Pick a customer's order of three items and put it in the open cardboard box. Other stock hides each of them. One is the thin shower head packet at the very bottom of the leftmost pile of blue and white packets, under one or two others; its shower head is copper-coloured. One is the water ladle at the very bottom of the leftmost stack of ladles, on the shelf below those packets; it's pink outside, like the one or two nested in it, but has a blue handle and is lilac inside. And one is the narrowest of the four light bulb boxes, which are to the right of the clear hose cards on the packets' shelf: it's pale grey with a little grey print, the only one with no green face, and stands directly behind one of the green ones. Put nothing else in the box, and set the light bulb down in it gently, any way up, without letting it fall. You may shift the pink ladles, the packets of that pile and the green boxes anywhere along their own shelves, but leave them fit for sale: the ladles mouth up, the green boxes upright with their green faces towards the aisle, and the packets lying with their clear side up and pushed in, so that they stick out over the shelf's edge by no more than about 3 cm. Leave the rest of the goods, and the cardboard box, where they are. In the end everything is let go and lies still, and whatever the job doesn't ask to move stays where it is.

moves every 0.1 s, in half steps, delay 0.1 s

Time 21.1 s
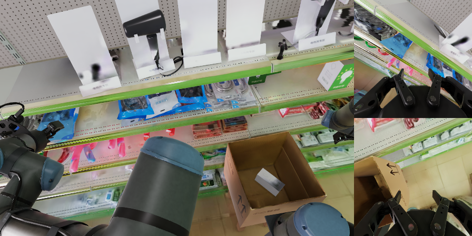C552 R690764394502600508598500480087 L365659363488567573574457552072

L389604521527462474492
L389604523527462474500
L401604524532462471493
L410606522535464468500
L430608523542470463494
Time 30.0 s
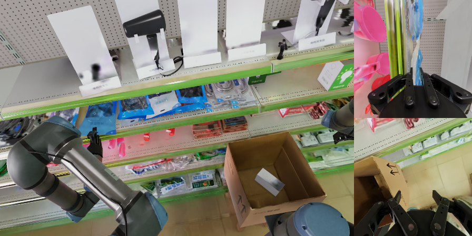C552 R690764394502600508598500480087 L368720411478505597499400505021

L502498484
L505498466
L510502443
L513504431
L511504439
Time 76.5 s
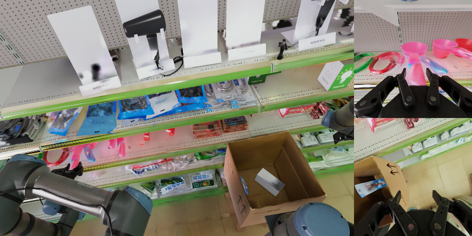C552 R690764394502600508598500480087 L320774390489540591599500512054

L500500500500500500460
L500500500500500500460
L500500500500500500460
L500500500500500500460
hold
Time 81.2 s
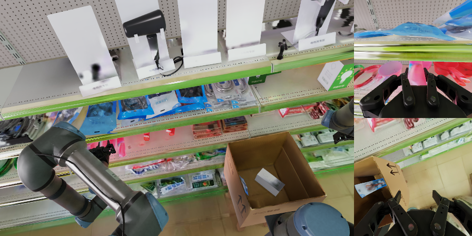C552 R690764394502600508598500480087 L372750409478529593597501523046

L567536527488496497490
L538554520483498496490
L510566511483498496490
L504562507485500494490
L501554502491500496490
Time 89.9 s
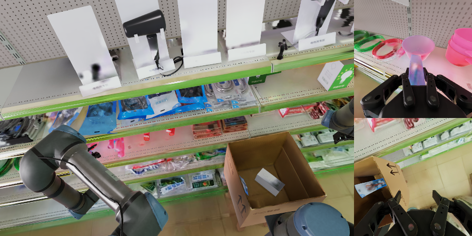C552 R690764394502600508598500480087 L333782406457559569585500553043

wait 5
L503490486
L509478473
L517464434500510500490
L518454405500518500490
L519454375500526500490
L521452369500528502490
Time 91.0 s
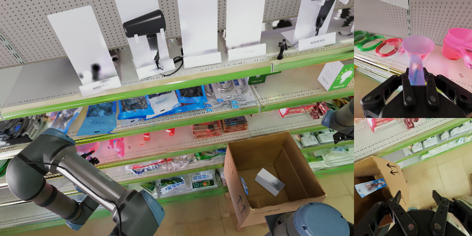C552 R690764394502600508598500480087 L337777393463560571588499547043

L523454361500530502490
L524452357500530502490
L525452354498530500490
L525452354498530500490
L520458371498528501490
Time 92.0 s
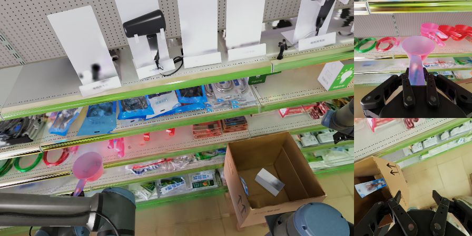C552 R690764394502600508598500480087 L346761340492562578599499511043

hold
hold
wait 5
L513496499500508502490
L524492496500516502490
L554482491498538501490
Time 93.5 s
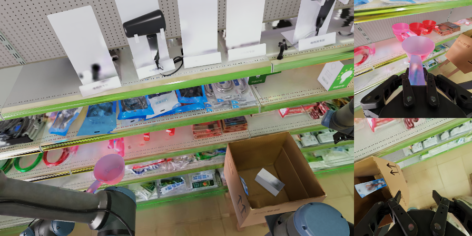C552 R690764394502600508598500480087 L364755337524565573595500469043

L648482527495558505490
L653486533495556505490
L658488536495552505490
L658488534495550505490
L657490532495544505490
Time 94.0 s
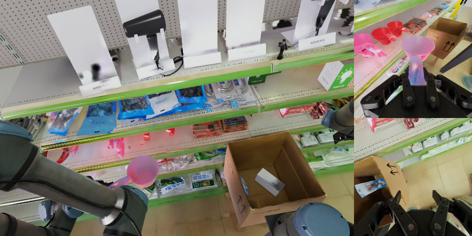C552 R690764394502600508598500480087 L402750344553569549568501427043

L658492528495540505490
L657494523497532505490
L659496522497526505490
L659498518499520506490
L661500514497516505490
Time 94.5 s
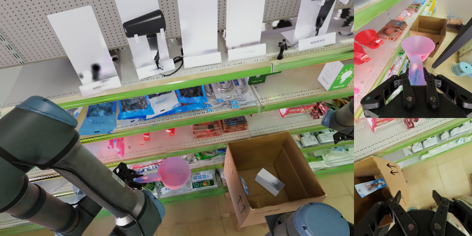C552 R690764394502600508598500480087 L437749350560573531545501411043

L662502510497512505490
L662502510497508505490
L663502508497508505490
L663502508497508505490
L663504508497508505490
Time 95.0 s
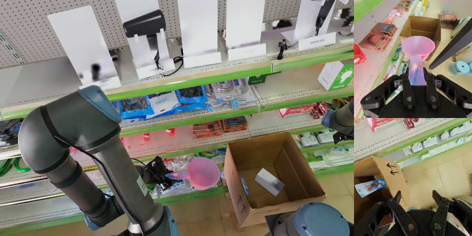C552 R690764394502600508598500480087 L474749353559577524537501407043

L661504508498506508490
L661504508498506508490
L661504510498508508490
L661504510497508505490
L661504510497508505490
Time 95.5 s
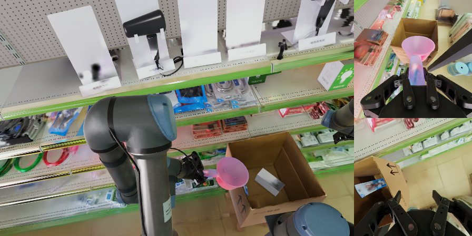C552 R690764394502600508598500480087 L511749355556581520531501405043

L661504508497508505490
L661506508498508508490
L659506507498508508490
L659506509496508507490
L657508509496508507490
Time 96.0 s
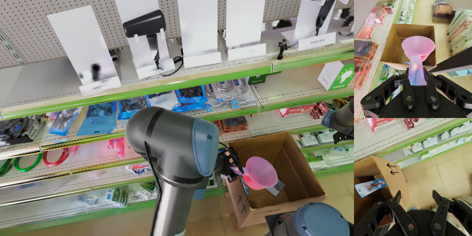C552 R690764394502600508598500480087 L548750357553584515525501403043

L653512508496506507490
L633532505498506510490
L614550504497506514490
L584580503496504517490
L566596500495502521490
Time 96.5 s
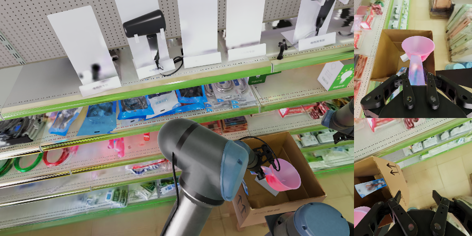C552 R690764394502600508598500480087 L579756359546588510520500402043

L537626499494500525490
L523640498495502528490
L509654496495500530490
L508654494495500530490
L505654495494500525490
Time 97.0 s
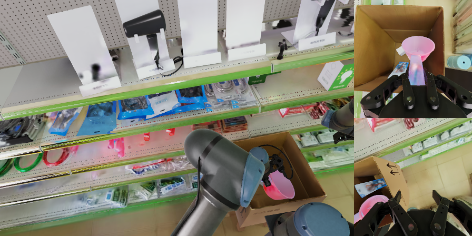C552 R690764394502600508598500480087 L586784359528596506519500402043

L503652495495500521490
L501650494496500516490
L501648494499500512490
L499646496
L499644498
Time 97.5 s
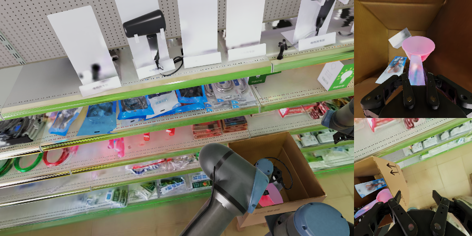C552 R690764394502600508598500480087 L587818358514599503519500402043

L499630498
L499618498
L497590497
L497572497
L499548498
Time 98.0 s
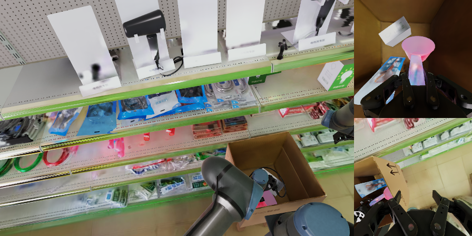C552 R690764394502600508598500480087 L587843358513599503519500402043

L499538498
L499520498
L497512497
L499504498
L499504498
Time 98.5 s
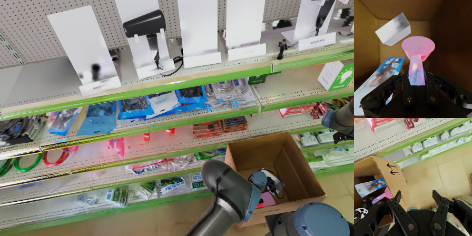C552 R690764394502600508598500480087 L587849358513599503519500402043

L499504498
L499504498
L499504498
L499504498
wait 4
L500500500500500500522
L500500500500500500522
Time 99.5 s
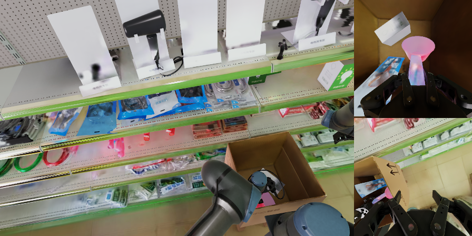C552 R690764394502600508598500480087 L587849358513599503519500402043

L500500500500500500522
L500500500500500500515
hold
hold
hold
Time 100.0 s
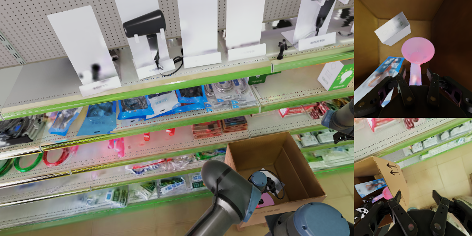C552 R690764394502600508598500480087 L587849358513599503519500402065

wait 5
L500482500
L498466500
L500428502
L501402504
L502378509
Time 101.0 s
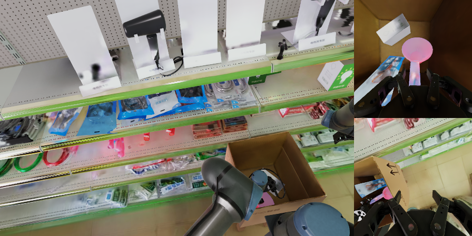C552 R690764394502600508598500480087 L586842357513599503519500402064

L501372511
L501362513500500500508
L501358513500500502508
L502354515500500502513
L502354517500500502506
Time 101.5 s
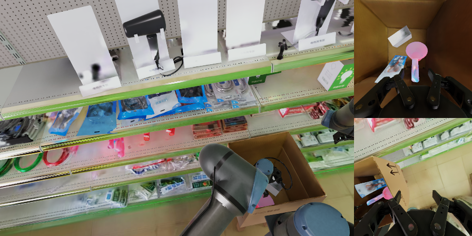C552 R690764394502600508598500480087 L586813359512599502519500402072

L502356517500500502511
L500356516500500502506
L500370515500500502509
L501384513
L502420509
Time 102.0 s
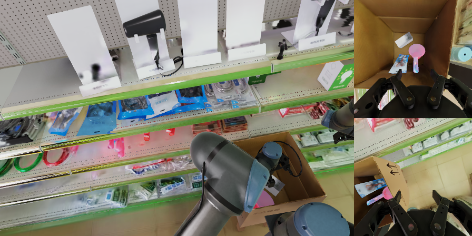C552 R690764394502600508598500480087 L587782362510599502519499402085

L500446506
L499476504
L499488504
L500496502
L500496502
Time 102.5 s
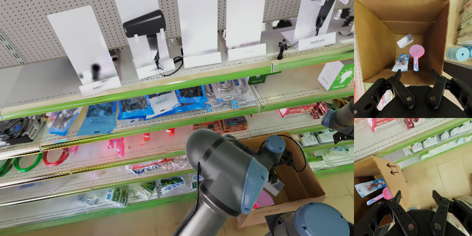C552 R690764394502600508598500480087 L587774363510599502519500402087

L500496502
hold
hold
hold
hold
hold
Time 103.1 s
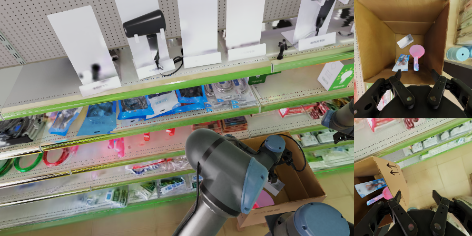C552 R690764394502600508598500480087 L587773363511599502519500402087

hold
hold
hold
hold
hold
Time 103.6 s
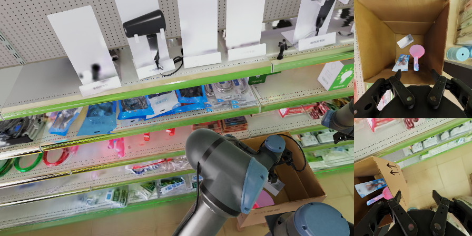C552 R690764394502600508598500480087 L587773363511599502519500402087

hold
hold
hold
hold
hold
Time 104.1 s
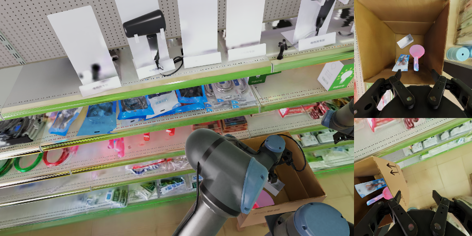C552 R690764394502600508598500480087 L587773363510599502519500402087

done
